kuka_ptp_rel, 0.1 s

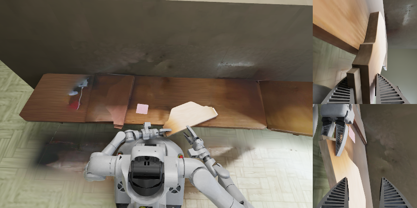R joints -126 -48 21 -116 -46 21 -28, 319 -267 131, 86 46 -22, 30 -12 95, 76. L joints 57 27 29 -95 -96 44 1, 347 -141 9, 25 -90 -35, 9 -34 94, 53. Camera -99 -22 1349, 46 -1 -89, 2 -100 2

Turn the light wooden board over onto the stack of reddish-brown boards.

R: GRIP(77.7)
L: PTP_REL {A1 0.02, A2 -0.02, A3 0.02, A4 -0.05, A5 0.09, A6 -0.06, A7 -0.18}
L: GRIP(12.0)
